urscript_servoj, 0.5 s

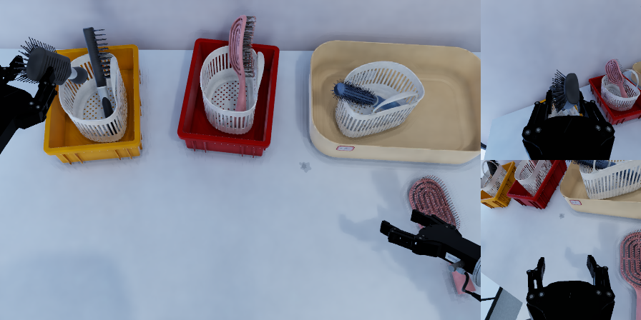R joints 63 102 -92 -121 94 11 14, 379 -281 130, 61 55 -57, 39 -84 -39, 72. L joints -119 88 124 -125 -79 5 21, 525 275 329, 96 -23 -17, -26 -95 -18, 38. Camera 148 -2 852, 43 -1 -90, 1 -100 2
servoj([1.1081, 1.7796, -1.6100, -2.1050, 1.6324, 0.1973, 0.2433]) # right
rq_move(3) # right
servoj([-2.0701, 1.5381, 2.1645, -2.1875, -1.3855, 0.0838, 0.3747]) # left
rq_move(122) # left

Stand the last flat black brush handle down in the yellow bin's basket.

servoj([1.1397, 1.8430, -1.4931, -2.1214, 1.6218, 0.4867, 0.1677]) # right
rq_move(0) # right
servoj([-1.9221, 1.4045, 2.2764, -2.0805, -1.3248, -0.2073, 0.5596]) # left
rq_move(255) # left
